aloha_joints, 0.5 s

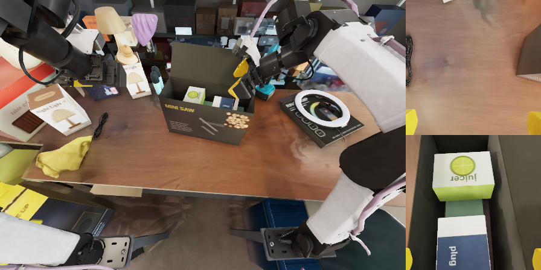R joints 10 114 119 -66 -40 -51, 439 -127 277, 26 71 -66, 94 -33 2, 82. L joints -11 101 119 -79 -6 -9, 397 250 311, 51 1 -86, -1 -100 -2, 80. Camera 52 -4 562, 55 -4 -84, -4 -100 2
[-0.196, 1.754, 2.074, -1.373, -0.107, -0.152, 0.85, 0.167, 1.985, 2.084, -1.154, -0.703, -0.882, 0.88]

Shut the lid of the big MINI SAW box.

[-0.196, 1.754, 2.074, -1.373, -0.107, -0.152, 0.86, -0.021, 1.766, 1.733, -0.823, -0.822, -0.624, 0.89]
